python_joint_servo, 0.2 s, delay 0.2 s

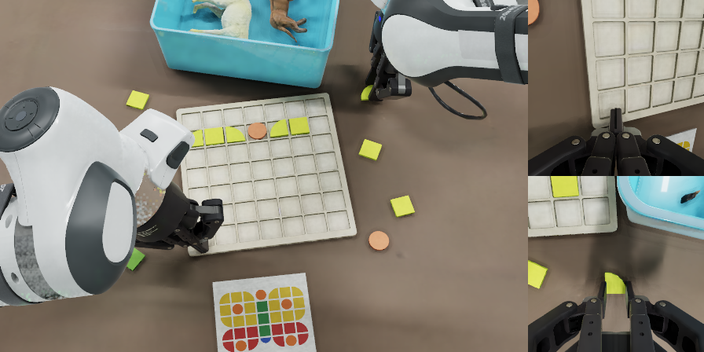R joints -12 33 39 -106 -18 134 -62, 582 -113 15, -1 14 -99, 99 14 1, 24. L joints -20 -8 -28 -156 -52 160 -7, 330 104 19, 7 -36 -93, 16 -92 37, 0. Camera -2 1 860, 46 3 -89, 7 -100 0
right.servo_j([-0.209, 0.576, 0.679, -1.849, -0.310, 2.343, -1.082])
right.gripper.move(0.024)
left.servo_j([-0.352, -0.143, -0.492, -2.728, -0.915, 2.800, -0.119])
left.gripper.move(0.000)

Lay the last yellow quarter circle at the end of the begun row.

right.servo_j([-0.213, 0.568, 0.688, -1.836, -0.297, 2.315, -1.086])
right.gripper.move(0.000)
left.servo_j([-0.369, -0.119, -0.496, -2.732, -0.965, 2.826, -0.091])
